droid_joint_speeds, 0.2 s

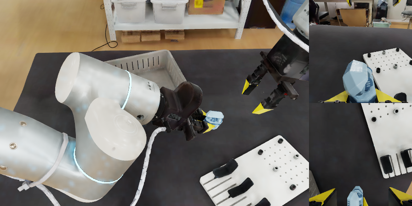R joints -4 -63 40 53 125 180 -65, 504 -184 225, -5 36 -93, -99 -17 -1, 56. L joints -1 -52 -14 129 -23 99 97, 500 -91 141, 14 -80 -58, -98 -17 0, 23. Camera 101 47 681, 66 0 -75, -1 -100 -1

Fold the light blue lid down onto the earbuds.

[0.00, 0.00, 0.00, 0.01, 0.00, 0.00, 0.01, 0.32, 0.00, 0.00, 0.00, 0.00, 0.00, 0.00, 0.00, 1.00]
